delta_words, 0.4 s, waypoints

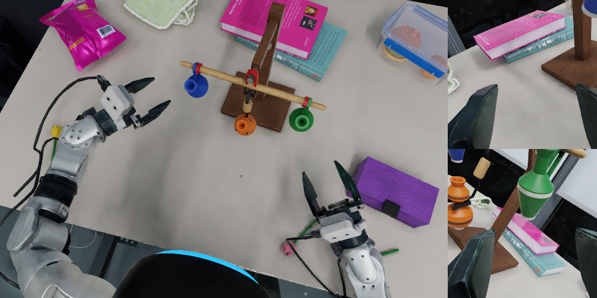R 169 538 170, -40 -23 89, 82 -52 24, 51. L -134 568 350, 78 9 62, 59 25 -77, 51. Camera 693, 0 93 37, 100 0 0

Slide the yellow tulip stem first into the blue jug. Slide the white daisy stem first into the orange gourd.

R right 37 down 15 near 53 tipnear 14 ccw 4 tipright 23 close 14 L left 64 down 38 away 29 tipnear 20 ccw 19 tipleft 7 close 14
